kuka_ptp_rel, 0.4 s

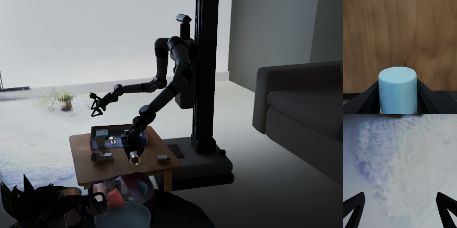R joints 5 13 0 -97 -1 39 1, 600 -281 37, 76 -14 -64, 0 -98 22, 89. L joints -26 67 -35 -62 -8 -22 -61, 418 504 62, 2 -17 -98, -100 -10 0, 42. Torso joints 301. Base. Camera 575 1972 820, -21 -91 -34, -97 23 0

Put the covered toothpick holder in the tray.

L: PTP_REL {A1 -1.40, A2 4.03, A3 -5.67, A4 -7.56, A5 4.17, A6 4.53, A7 0.68}
L: GRIP(26.9)
